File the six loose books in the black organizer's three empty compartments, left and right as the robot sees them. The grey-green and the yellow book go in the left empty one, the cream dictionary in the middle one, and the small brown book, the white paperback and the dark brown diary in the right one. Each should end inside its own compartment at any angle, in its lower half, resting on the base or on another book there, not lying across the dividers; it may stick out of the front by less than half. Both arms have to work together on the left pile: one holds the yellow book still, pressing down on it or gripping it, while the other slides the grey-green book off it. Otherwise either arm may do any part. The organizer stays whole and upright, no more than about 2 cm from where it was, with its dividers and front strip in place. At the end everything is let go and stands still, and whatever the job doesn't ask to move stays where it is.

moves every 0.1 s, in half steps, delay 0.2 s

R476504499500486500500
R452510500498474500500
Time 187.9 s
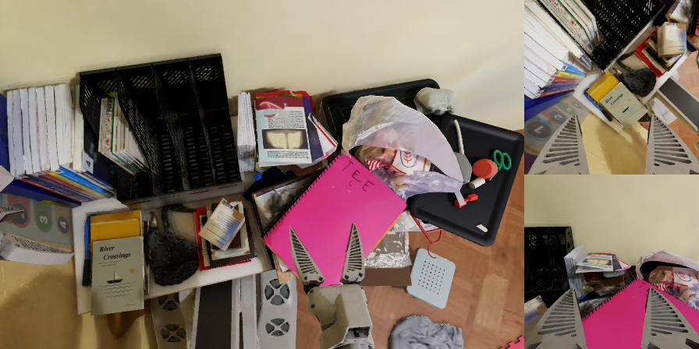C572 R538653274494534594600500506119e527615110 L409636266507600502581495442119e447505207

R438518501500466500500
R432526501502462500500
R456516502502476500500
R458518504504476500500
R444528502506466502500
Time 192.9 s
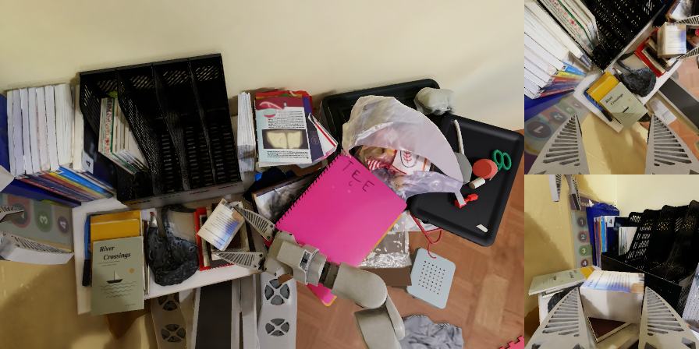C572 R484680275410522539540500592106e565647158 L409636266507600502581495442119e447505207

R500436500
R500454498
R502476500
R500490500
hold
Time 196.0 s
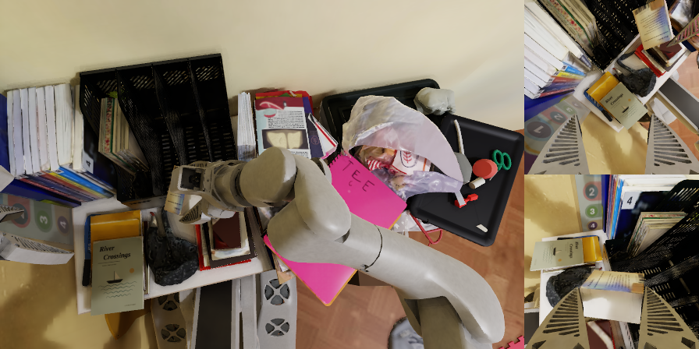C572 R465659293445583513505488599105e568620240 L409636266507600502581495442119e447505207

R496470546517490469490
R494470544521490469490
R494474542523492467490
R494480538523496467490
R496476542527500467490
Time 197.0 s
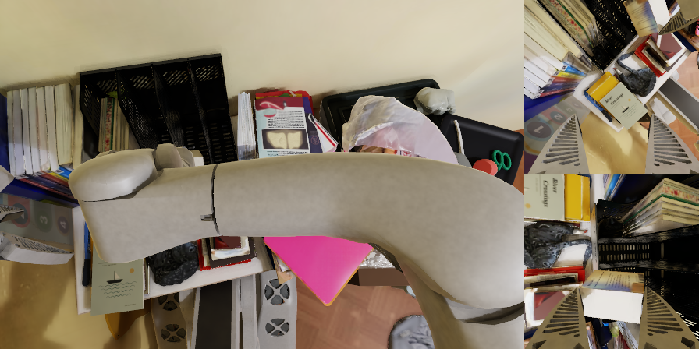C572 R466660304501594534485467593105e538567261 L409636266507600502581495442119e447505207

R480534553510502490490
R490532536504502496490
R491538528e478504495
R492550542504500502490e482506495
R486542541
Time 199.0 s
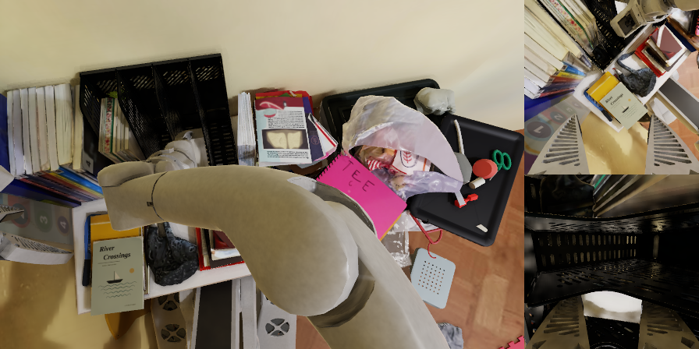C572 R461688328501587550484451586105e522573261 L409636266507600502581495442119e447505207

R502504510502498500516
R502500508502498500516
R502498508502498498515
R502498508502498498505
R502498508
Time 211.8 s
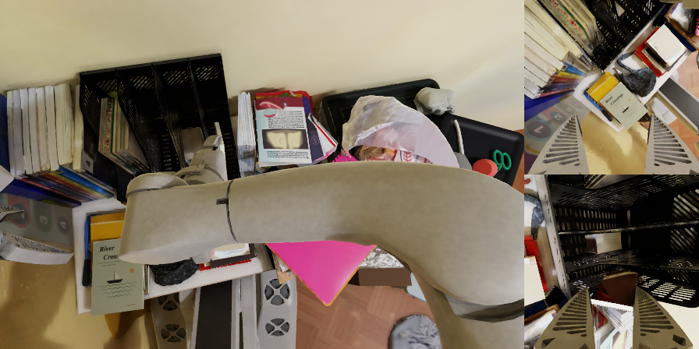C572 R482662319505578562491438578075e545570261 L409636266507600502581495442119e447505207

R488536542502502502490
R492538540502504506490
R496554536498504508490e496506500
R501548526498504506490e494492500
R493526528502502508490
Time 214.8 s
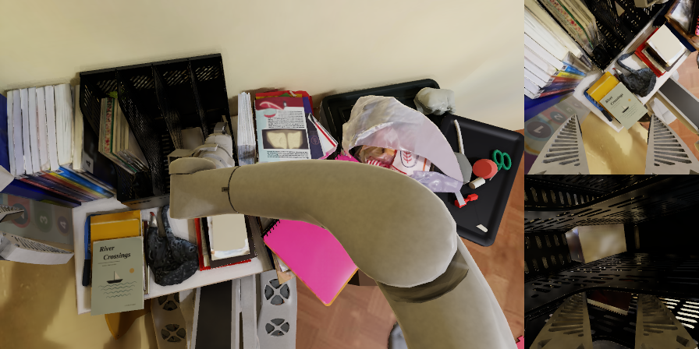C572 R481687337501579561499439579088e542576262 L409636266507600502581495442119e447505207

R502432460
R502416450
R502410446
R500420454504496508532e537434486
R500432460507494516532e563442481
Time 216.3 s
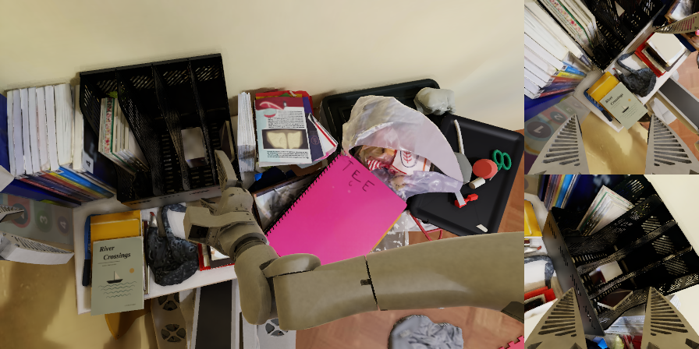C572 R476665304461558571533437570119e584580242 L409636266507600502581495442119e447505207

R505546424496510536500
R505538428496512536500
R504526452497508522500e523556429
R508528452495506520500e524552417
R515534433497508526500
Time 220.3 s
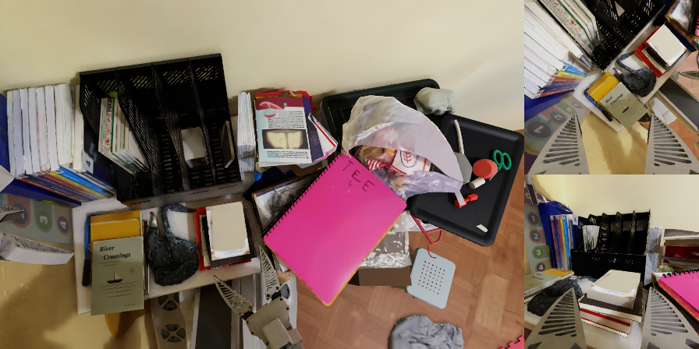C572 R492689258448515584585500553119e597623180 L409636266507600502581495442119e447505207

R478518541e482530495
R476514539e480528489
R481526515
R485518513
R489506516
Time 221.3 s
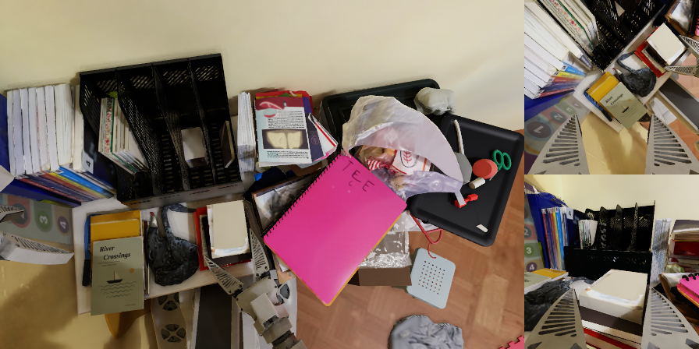C572 R486694269448515584585500553113e592629179 L409636266507600502581495442119e447505207

R500500500500500500460
R500502500500500500460
R500490500
R500478500
R500448500
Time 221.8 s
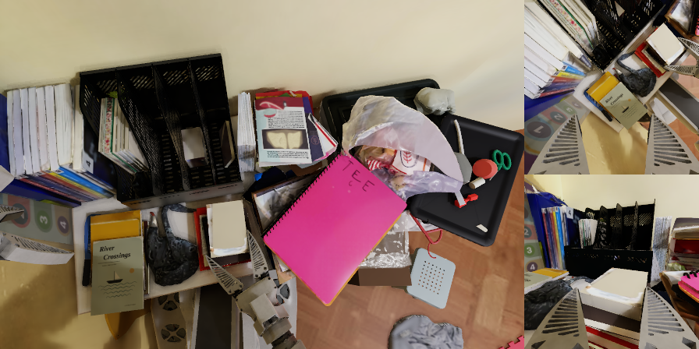C572 R486694268448515584585500553108e593628179 L409636266507600502581495442119e447505207

R502428502
R504434504e523466483
R504452504e515476481
R501488486
R500498494
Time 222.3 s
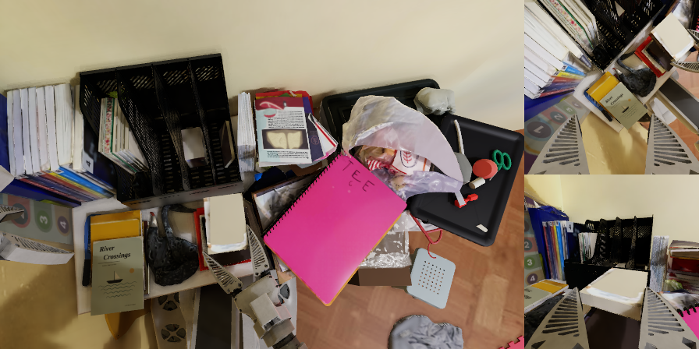C572 R486681270448514584585500553108e597623178 L409636266507600502581495442119e447505207

hold
R500496500
R500496500
R498496502
R498496502
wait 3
R478478501500496494490
R454456502498490490490
R443442513497486484490
R441440521497484480490
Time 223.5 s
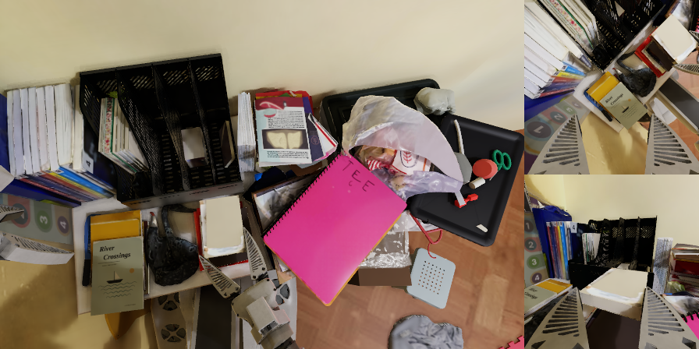C572 R482678268446517583584499555108e598621178 L409636266507600502581495442119e447505207

R447442530497482476490
R454448536497482472490e504490546
R464454542499480470490e499494558
R470466537497478468490
R484464547500480466490
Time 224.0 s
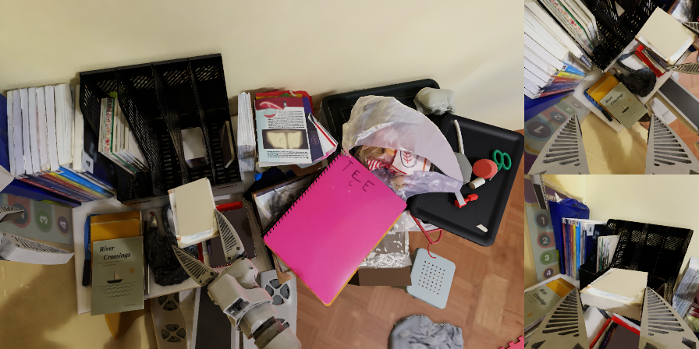C572 R468664275439535571571484568107e600616191 L409636266507600502581495442119e447505207

R488458552502480466490
R494460550502480466490
R500460548504480466490
R508462548504482466490e453492606
R510460544504484466490e443486608
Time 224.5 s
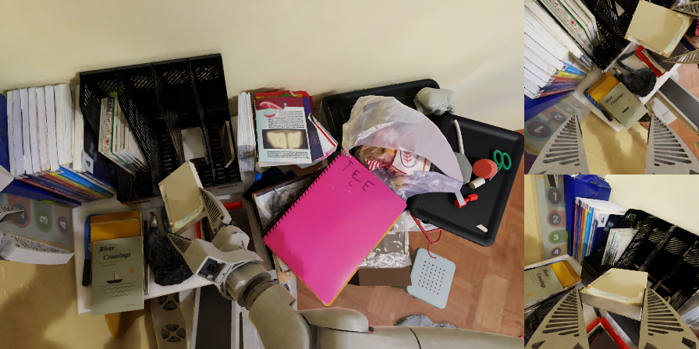C572 R466658284441556558550468581107e594614214 L409636266507600502581495442119e447505207

R513468531502486464490
R515462531504486464490
R517458533506488466490
R519464527504490466490e452404588
R523468521504490464490e467366575
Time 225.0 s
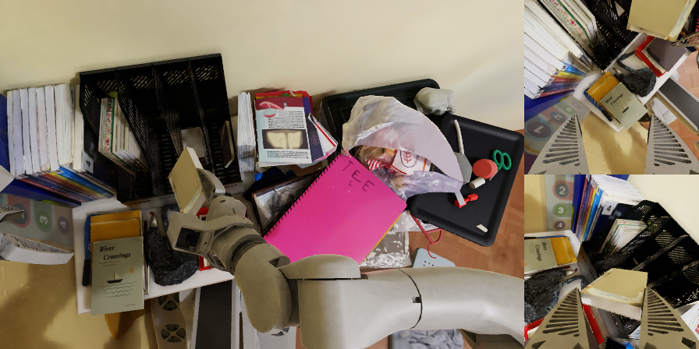C572 R470652290452571552529457586107e582607236 L409636266507600502581495442119e447505207

R528450535510492466490
R530452535508494466490
R533466527504494464490e456352536
R535470528504494464490
R533472527504494464490
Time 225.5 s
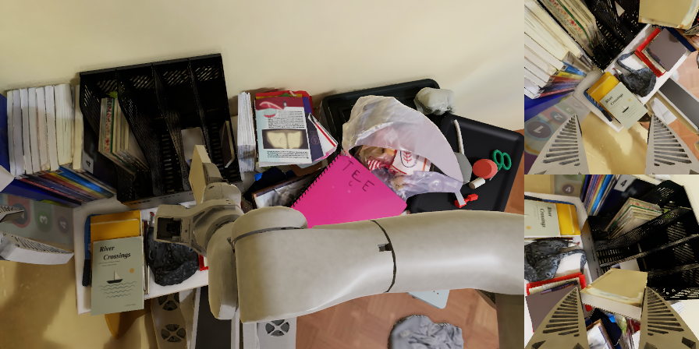C572 R479650292477586546505454589107e570577253 L409636266507600502581495442119e447505207

R535492528500494464490e440390507
R532498535501494468490
R510510550503498482490
R497530560502500492490e474492507
R498532544e486488501
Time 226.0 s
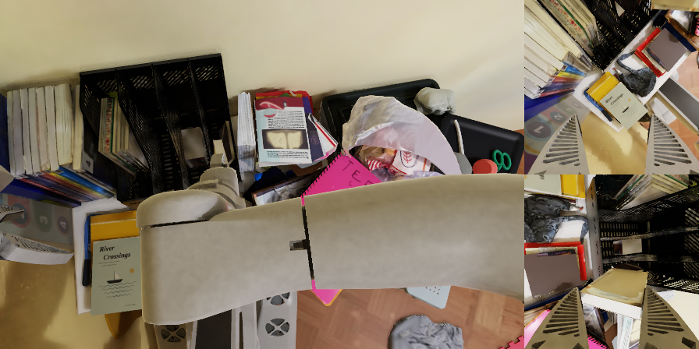C572 R486650299498589545488455588107e558555256 L409636266507600502581495442119e447505207

R488526546
R485530561
R490534550
R490542544498500504490e488494501
R490548550e488496501
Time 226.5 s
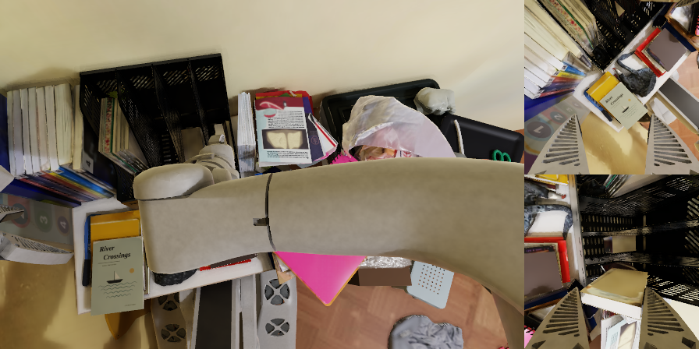C572 R485657311499589545488455588107e554556258 L409636266507600502581495442119e447505207

R486526547502500504490
R488536542500502506490
R494552536496502508490
R497544528496502506490
R497536524498502506490
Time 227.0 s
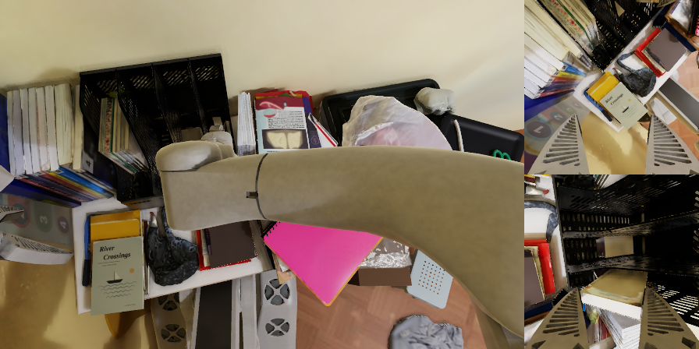C572 R482668321496590544490456589107e552558259 L409636266507600502581495442119e447505207

R497534524
R499532518498500504490
R499526516
R501522514
R501518512
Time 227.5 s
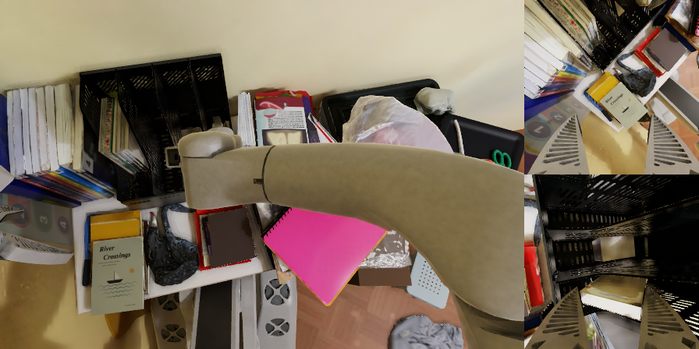C572 R481676326492590542492457590107e552564260 L409636266507600502581495442119e447505207

R500516510
R502514510500502502490
R502512508
R504512510
R501510512
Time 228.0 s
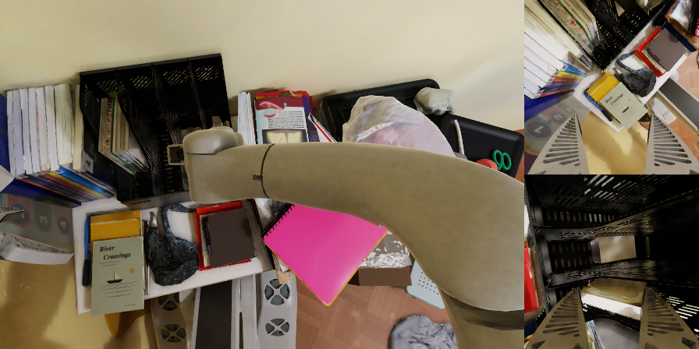C572 R480679328492590542493458590107e551566260 L409636266507600502581495442119e447505207

R502510508
R504506504500500500514
R504504504500500500514
R504502504502500498514
R506502502502500498505
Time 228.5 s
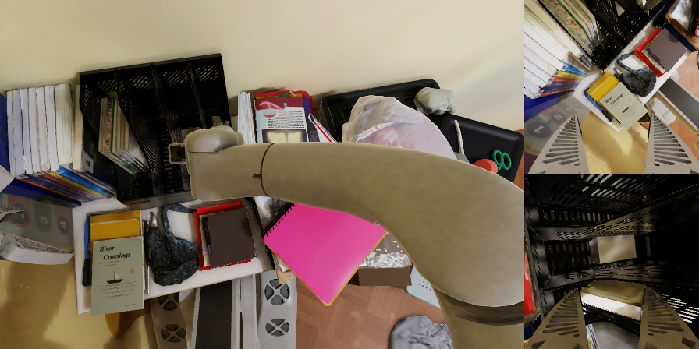C572 R480681329491590542493458590111e551567260 L409636266507600502581495442119e447505207

R506504502
R506504500
R504502502
hold
hold
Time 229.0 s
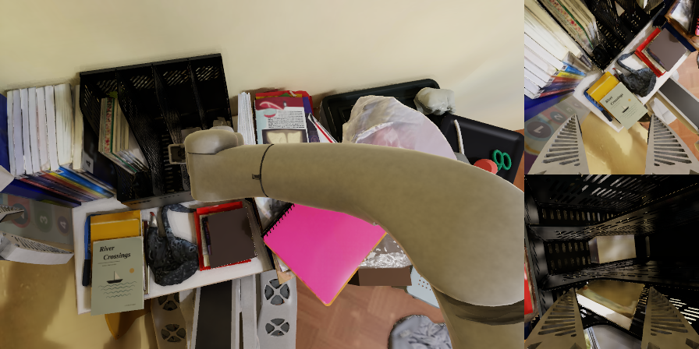C572 R480681330492590542493457590119e551567260 L409636266507600502581495442119e447505207

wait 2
R502490494
R503478488
R501450472
R498428462
R500412456
R502404452
R502426452506496508460
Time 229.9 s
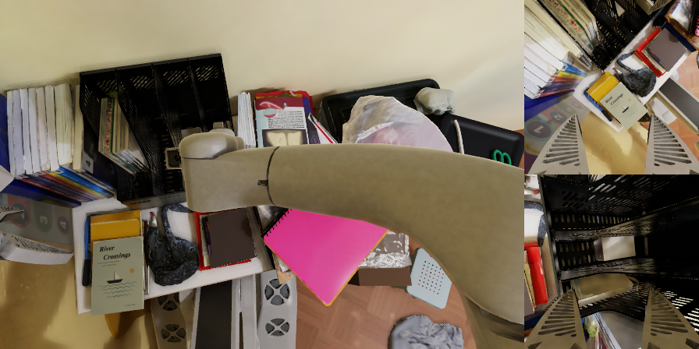C572 R481672323492590542493457590119e554562259 L409636266507600502581495442119e447505207

R502452450509494514460
R503494440515492523460
R497518438521488527460
R500526448509492518466
R496522450509494516490e557556471
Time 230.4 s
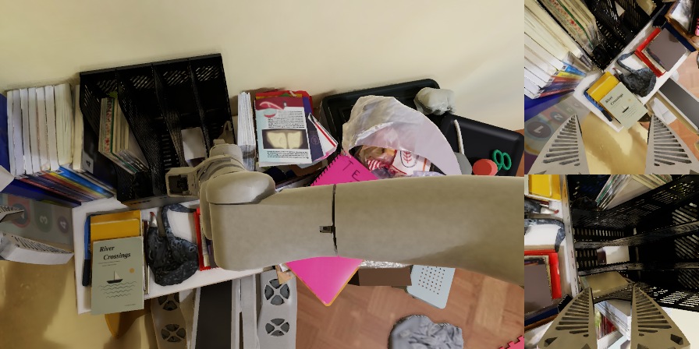C572 R483662310478583552493445584043e570560251 L409636266507600502581495442119e447505207

R496526446519494519500e566574459
R505538432513494519500
R505532430511496517500
R505526432513498517500
R505532424513496517500
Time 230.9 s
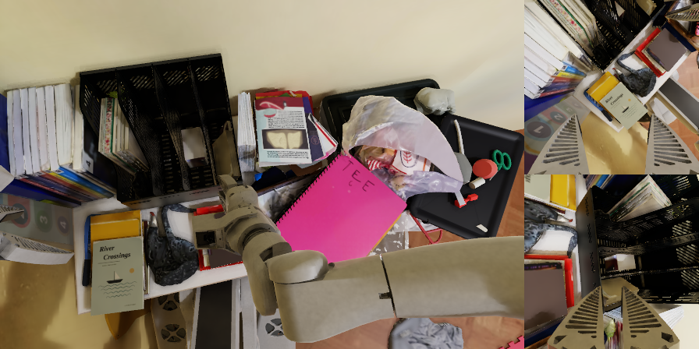C572 R483667299466572561497435576032e585573242 L409636266507600502581495442119e447505207

R500518450506498510500
R504514450504502508500
R513514443510504510500e528556449
R519526433508502508500e531560437
R527528431504506506500
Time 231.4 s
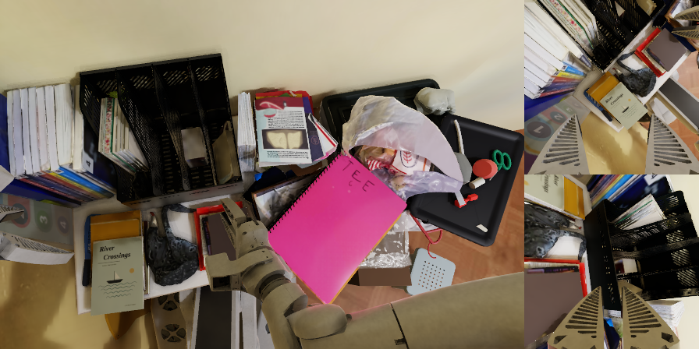C572 R485671286458560568503426567032e593585232 L409636266507600502581495442119e447505207

R531522431506508504500
R520516447504504502500e518542445
R524518447504504500500e517546437
R541522440506510498500
R543528436508508494500
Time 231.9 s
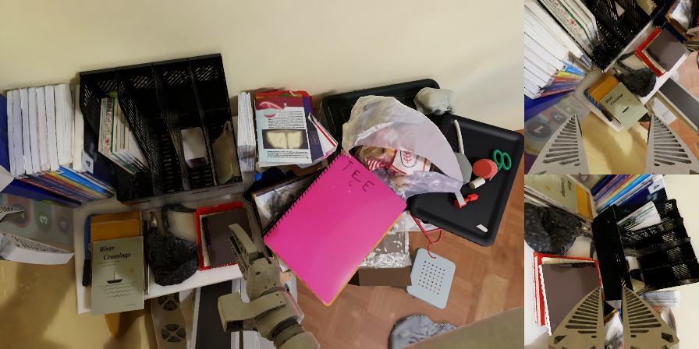C572 R491675273458553574509421561032e599597218 L409636266507600502581495442119e447505207

R541532440510506492500
R540538446514504491500e508546406
R542546448515504489500
R540556448517500485500
R532550455521498485500
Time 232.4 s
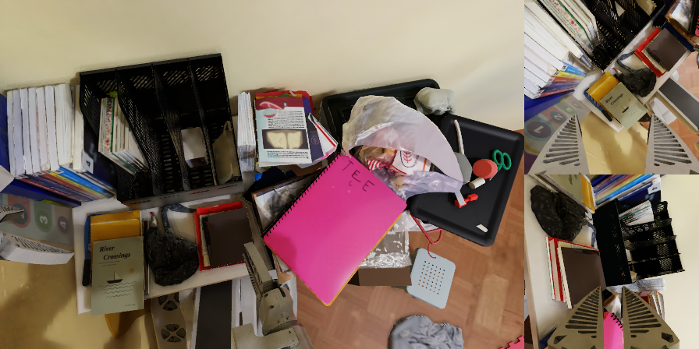C572 R501679261466541585507411546032e601610197 L409636266507600502581495442119e447505207

R528554457523496485500
R524558457523494485500
R514560465514494491500
R505554476506496494500
R498540490504498498500
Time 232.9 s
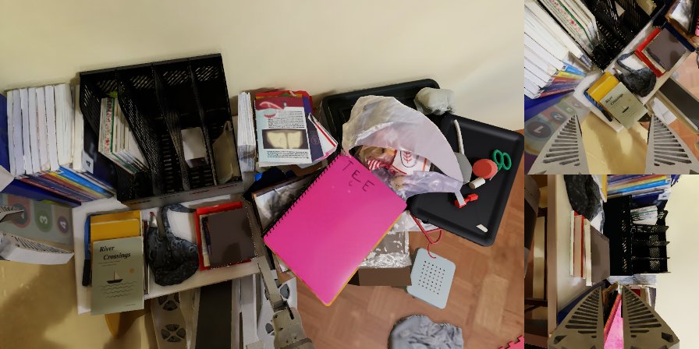C572 R508689256467525591494403524032e599618182 L409636266507600502581495442119e447505207

R496528498504498498500
R496518496
R496510504e497504478
R496510506e497504474
R500524492
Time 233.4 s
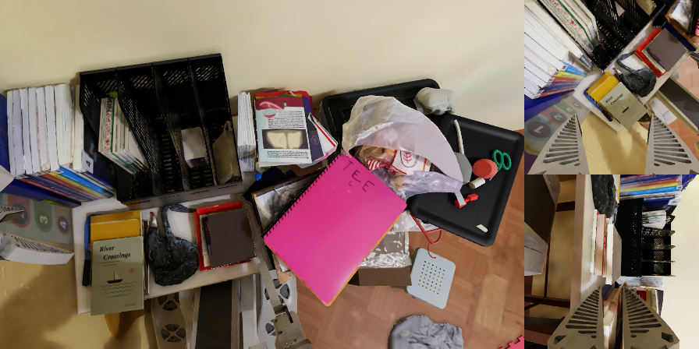C572 R508695255466522591492402520032e597622178 L409636266507600502581495442119e447505207

R498518498
R496510506
R498512506e497504476
R498512506e497502470
R499518486
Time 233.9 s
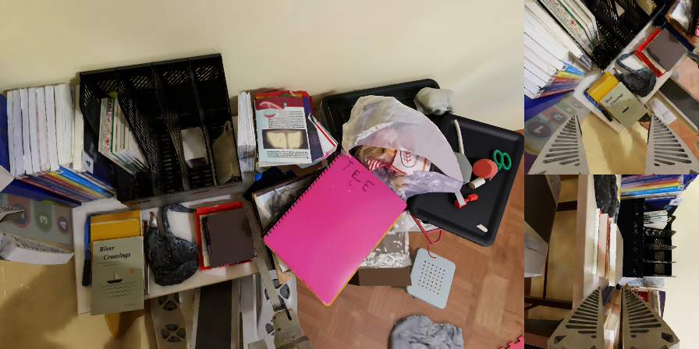C572 R508697257466521592492402520032e596624175 L409636266507600502581495442119e447505207

R498510492
hold
hold
hold
hold
hold
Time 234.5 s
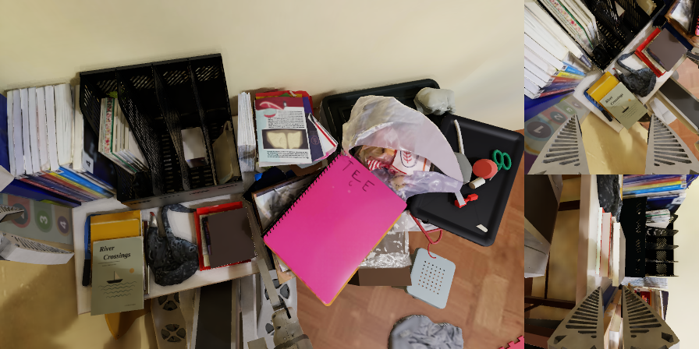C572 R508699256466523591492403521032e596624171 L409636266507600502581495442119e447505207

hold
R495498512
R491498526
R484494541
R482494549e492512502
R484492543e492510496
R489506516
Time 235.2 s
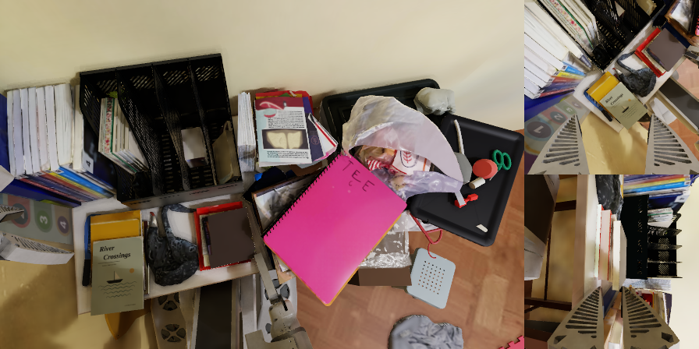C572 R505698264466522591492402520032e595626173 L409636266507600502581495442119e447505207

R494504510
R496498510
R498496508502498502468
R500498506502498500468
R504500504500500500483
